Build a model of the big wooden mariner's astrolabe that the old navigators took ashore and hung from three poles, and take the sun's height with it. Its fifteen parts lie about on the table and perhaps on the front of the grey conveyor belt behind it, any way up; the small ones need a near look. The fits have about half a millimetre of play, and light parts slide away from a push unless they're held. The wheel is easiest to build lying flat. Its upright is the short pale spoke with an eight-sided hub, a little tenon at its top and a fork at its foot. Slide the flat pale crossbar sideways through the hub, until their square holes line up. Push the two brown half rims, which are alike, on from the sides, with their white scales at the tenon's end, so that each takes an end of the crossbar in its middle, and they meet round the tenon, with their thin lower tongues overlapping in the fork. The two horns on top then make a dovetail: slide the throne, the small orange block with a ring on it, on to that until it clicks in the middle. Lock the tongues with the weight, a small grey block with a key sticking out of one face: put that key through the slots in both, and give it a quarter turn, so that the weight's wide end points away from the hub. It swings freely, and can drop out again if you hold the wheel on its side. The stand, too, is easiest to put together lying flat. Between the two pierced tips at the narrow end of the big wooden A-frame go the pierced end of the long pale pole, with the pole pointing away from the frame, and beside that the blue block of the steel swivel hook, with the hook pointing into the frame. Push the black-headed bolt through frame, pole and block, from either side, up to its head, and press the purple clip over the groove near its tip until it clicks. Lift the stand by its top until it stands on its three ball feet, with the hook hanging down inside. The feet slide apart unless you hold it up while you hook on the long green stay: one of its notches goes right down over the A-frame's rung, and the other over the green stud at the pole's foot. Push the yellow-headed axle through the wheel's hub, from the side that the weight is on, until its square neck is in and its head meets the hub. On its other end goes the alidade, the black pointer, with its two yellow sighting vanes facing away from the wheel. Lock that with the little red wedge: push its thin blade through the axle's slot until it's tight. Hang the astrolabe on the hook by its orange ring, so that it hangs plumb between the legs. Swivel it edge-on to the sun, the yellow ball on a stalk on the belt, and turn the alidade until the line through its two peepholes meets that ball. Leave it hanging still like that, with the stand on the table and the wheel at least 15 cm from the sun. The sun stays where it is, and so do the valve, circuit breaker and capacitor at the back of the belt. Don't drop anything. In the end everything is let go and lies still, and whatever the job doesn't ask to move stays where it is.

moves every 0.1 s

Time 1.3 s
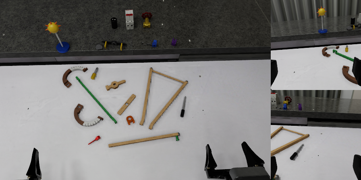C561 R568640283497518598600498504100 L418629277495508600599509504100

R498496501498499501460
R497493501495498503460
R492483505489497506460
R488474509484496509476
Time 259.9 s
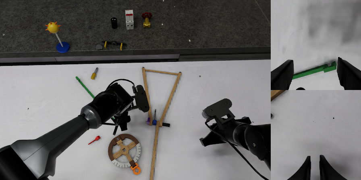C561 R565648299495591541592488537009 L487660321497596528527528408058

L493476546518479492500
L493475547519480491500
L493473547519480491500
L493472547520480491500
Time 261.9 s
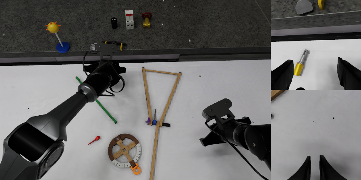C561 R565648299495591541592488537009 L467653367479570568598520509058

L496457529519496492500
L495457530519496491500
L497458525517498494500
L497458523516499495500
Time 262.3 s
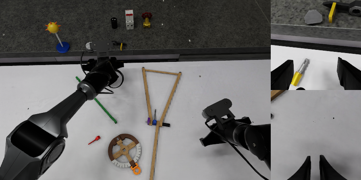C561 R565648299495591541592488537009 L465653371478566572597511520058

L498458522515500496500
L498458522515500496500
L498457522516500496500
L499457520515501497500
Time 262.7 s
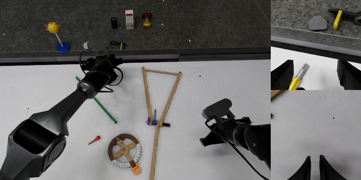C561 R565648299495591541592488537009 L464653374477564573597505526058

L499457519515502497500
L499457519514502498500
L500457517513503499500
L501458515512503500500
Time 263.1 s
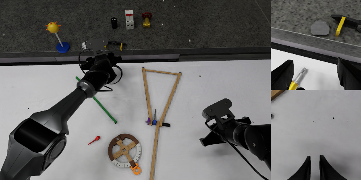C561 R565648299495591541592488537009 L463653375477563575596501528058

L501458513512504501500
L501457513512504501500
L501458513512504501500
L502458512511505501500
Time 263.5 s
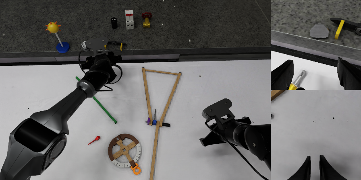C561 R565648299495591541592488537009 L463651377478561576596500528058

L501462510510504501500
L501470507507503501500
L500482504504501501500
L500494501
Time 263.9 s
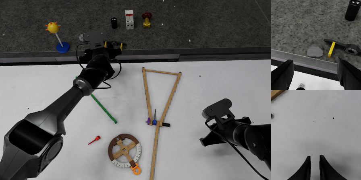C561 R565648299495591541592488537009 L464642379480555581597498525058

hold
hold
hold
L498505503500500501476
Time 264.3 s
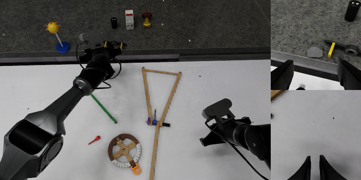C561 R565648299495591541592488537009 L464642379480554581597498525052

L497509507500501500476
L495516513500501500488
L495521516
L496520514
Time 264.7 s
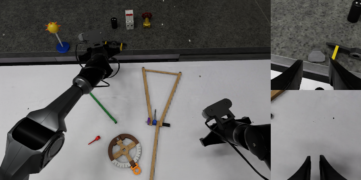C561 R565648299495591541592488537008 L462645383480554582597499525034

L498517512
L500513511
L501510508
L500510507
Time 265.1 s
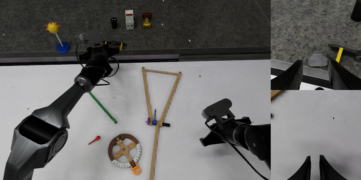C561 R565648299495591541592488537008 L461648386480553582597500524034

L500510507
L500509507
L500509507
L501509507
